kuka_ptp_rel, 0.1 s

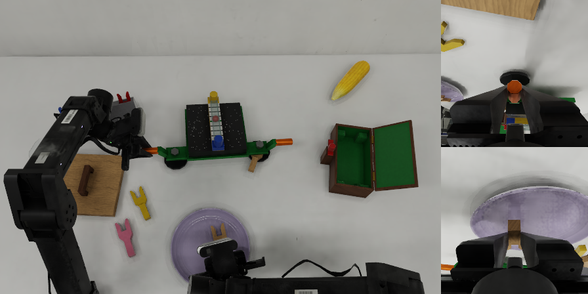R joints 86 93 55 -40 40 67, 136 -9 40, 63 12 -77, -21 98 -2, 16. L joints 0 120 98 -67 36 83, 405 199 61, 1 -59 -81, 99 10 -6, 18. Camera -18 -20 885, 47 2 -88, 1 -100 -2

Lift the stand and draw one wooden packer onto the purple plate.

R: PTP_REL {A1 -0.13, A2 0.54, A3 -0.96, A4 1.86, A5 -0.07, A6 -0.12}
R: GRIP(0.0)
L: GRIP(0.0)
